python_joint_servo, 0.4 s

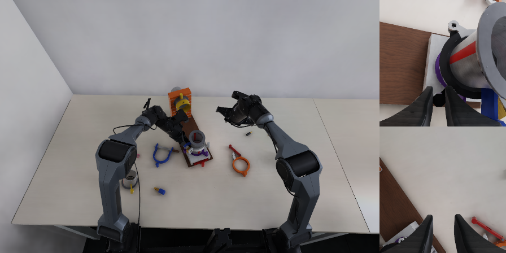R joints 14 112 -97 0 57 40, 444 -121 168, 36 14 -92, -27 -93 -25, 21. L joints -18 118 -84 -37 56 65, 390 79 95, 3 -53 -85, -86 -44 24, 12. Camera -117 41 929, 57 2 -82, 3 -100 0
right.servo_j([0.251, 1.947, -1.696, 0.003, 0.999, 0.696])
right.gripper.move(0.021)
left.servo_j([-0.320, 2.053, -1.459, -0.643, 0.980, 1.130])
left.gripper.move(0.012)

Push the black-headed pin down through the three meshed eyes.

right.servo_j([0.230, 1.996, -1.743, -0.033, 1.036, 0.333])
right.gripper.move(0.020)
left.gripper.move(0.000)
